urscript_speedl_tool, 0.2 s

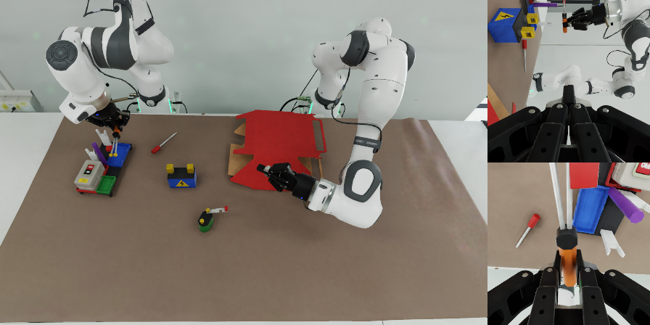R -390 714 667, -1 96 27, -100 2 -8, 19. L 84 704 508, -89 -1 46, 0 -100 -1, 1. Camera 891, 3 80 60, 100 -4 0

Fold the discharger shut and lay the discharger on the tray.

speedl(in_tool([-0.018, 0.112, 0.012, 0.07, -0.01, 0.25]), a=5) # right
rq_move(254) # right
speedl(in_tool([0.000, 0.000, 0.000, 0.00, 0.00, 0.00]), a=5) # left
rq_move(253) # left
